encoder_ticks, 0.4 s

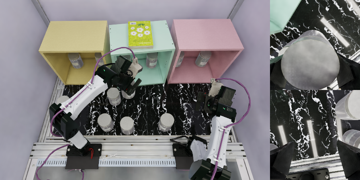R joints -25 50 50 -53 -9 -14, 205 -377 170, 61 -11 -79, -15 -99 1, 86. L joints -39 95 94 -56 5 7, 301 52 217, 37 -41 -83, -74 -68 0, 81. Camera -144 4 974, 49 1 -87, 0 -100 -1
1763,2614,2613,1445,1941,1887,86,1601,3125,3114,1413,2107,2128,81

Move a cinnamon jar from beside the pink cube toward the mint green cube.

1574,2713,2678,1435,1861,1775,87,1639,3174,3045,1551,2201,2274,49
